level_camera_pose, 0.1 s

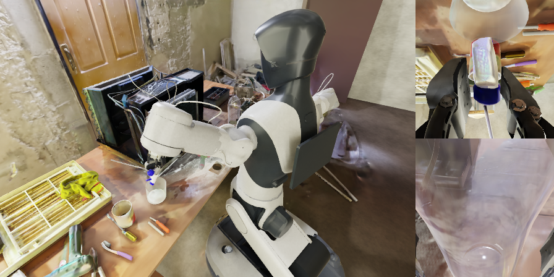R 156 720 1162, -89 12 44, 44 -1 90, 120. L -226 658 632, -24 93 -29, 78 0 -63, 27. Camera 809, 0 61 79, 100 0 0
R539680541411512544544499590120 L443664408476593471578500437027

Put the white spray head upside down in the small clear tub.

R539680541411512544544499590126 L444672407476592469577498437000
